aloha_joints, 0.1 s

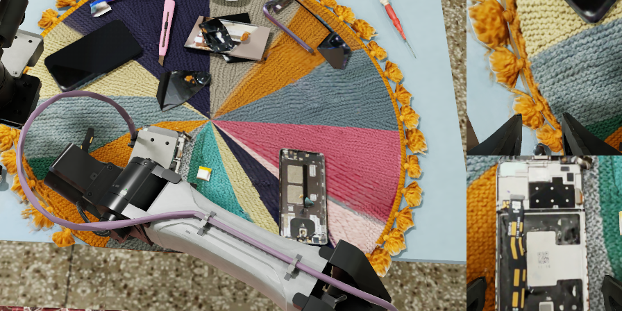R joints 55 114 99 -65 29 68, 306 -13 21, 48 -16 -86, -27 -96 3, 86. L joints -18 117 117 -79 -1 -1, 411 179 63, 18 -5 -98, -29 -96 -1, 29. Camera -1 -1 861, 39 -15 -91, -6 -99 14
[-0.317, 2.049, 2.044, -1.380, -0.012, -0.024, 0.32, 0.962, 1.998, 1.721, -1.128, 0.507, 1.183, 0.96]

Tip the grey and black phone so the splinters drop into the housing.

[-0.317, 2.049, 2.044, -1.380, -0.012, -0.024, 0.32, 0.967, 1.999, 1.707, -1.097, 0.542, 1.201, 0.97]
